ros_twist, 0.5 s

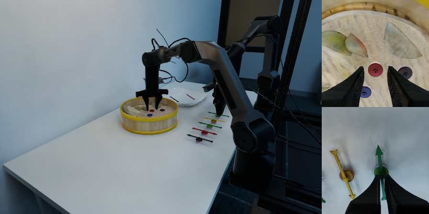R 167 -63 32, -1 1 -100, -13 -99 -1, 7. L 440 89 57, 8 -8 -99, -71 -70 0, 34. Camera -8 784 399, 46 -80 -38, -87 -50 0

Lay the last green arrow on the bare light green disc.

right_twist: {linear: {x: 0.000, y: 0.000, z: 0.001}, angular: {x: 0.00, y: 0.00, z: 0.00}}
right_gripper: {position: 0.003}
left_twist: {linear: {x: -0.001, y: 0.000, z: -0.009}, angular: {x: 0.00, y: 0.00, z: 0.00}}
left_gripper: {position: 0.034}
